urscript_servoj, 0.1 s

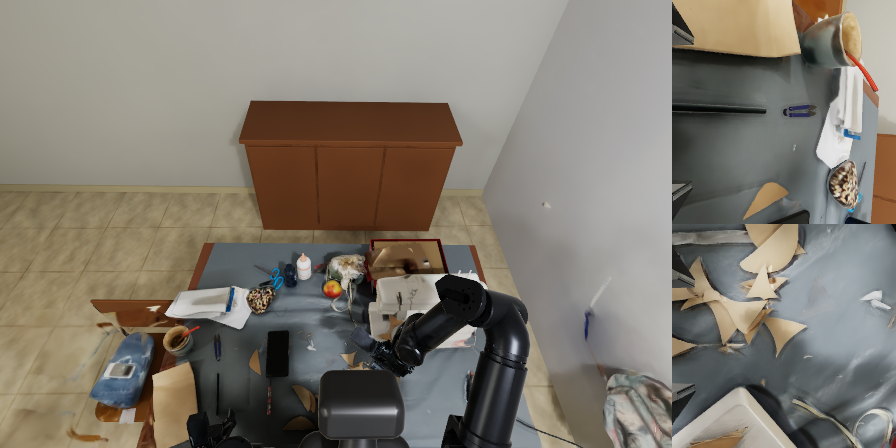R joints 49 -165 -27 -135 -130 8 -26, 315 -91 120, 24 15 -96, 81 -58 11, 72. L joints 97 58 18 -131 50 -27 36, 182 408 63, 81 18 -56, 22 -98 0, 94. Camera -80 44 1269, 65 0 -76, 1 -100 1
servoj([0.8609, -2.8848, -0.4752, -2.3476, -2.2621, 0.1382, -0.4579]) # right
rq_move(83) # right
servoj([1.6939, 1.0078, 0.3184, -2.2915, 0.8772, -0.4710, 0.6198]) # left
rq_move(30) # left

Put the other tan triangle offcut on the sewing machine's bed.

servoj([0.9596, -2.8901, -0.5315, -2.2320, -2.2857, 0.1638, -0.4599]) # right
rq_move(82) # right
rq_move(29) # left
